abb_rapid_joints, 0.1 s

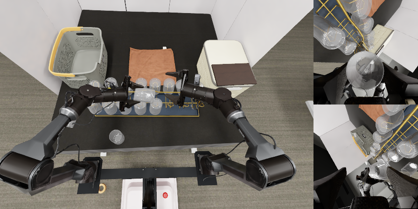R joints 12 77 -52 81 45 21, 326 -92 315, 48 81 -33, -59 2 -81, 97. L joints -17 84 -59 -67 47 -29, 305 42 277, 29 -81 -52, 61 -26 75, 67. Camera 0 0 850, 40 -6 -92, -5 -100 4
T_ROB_R: MoveAbsJ [12.0,77.4,-52.4,80.9,45.5,21.2], vmax, fine, tool0;
T_ROB_R: g_MoveTo 96.8;
T_ROB_L: MoveAbsJ [-17.2,84.3,-59.1,-66.7,46.8,-28.7], vmax, fine, tool0;
T_ROB_L: g_MoveTo 67.2;

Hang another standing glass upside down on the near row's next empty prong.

T_ROB_R: g_MoveTo 97.5;
T_ROB_L: MoveAbsJ [-16.6,85.9,-60.7,-78.2,47.1,-26.9], vmax, fine, tool0;
T_ROB_L: g_MoveTo 56.3;
